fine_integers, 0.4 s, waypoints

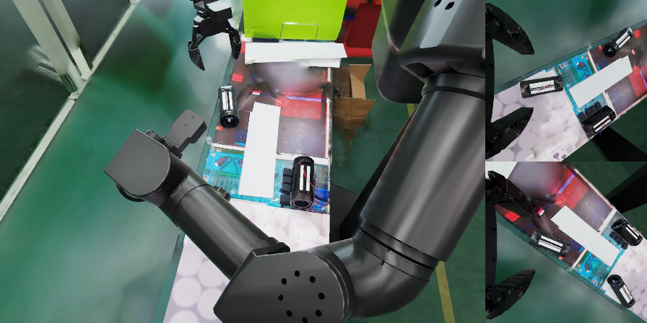R 388 -271 161, -19 27 -94, 81 58 0, 105. L 383 175 163, -16 -28 -94, -87 50 0, 105. Camera 213 518 828, 8 -55 -83, -99 -12 -1
38818,-27065,16109,-12991,-25170,-2188,10520,38265,17453,16319,14243,-24583,2389,10520

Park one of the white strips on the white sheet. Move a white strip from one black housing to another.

36666,-25718,15030,-7562,-28529,-699,10520,35967,16302,15117,8837,-28167,902,10520
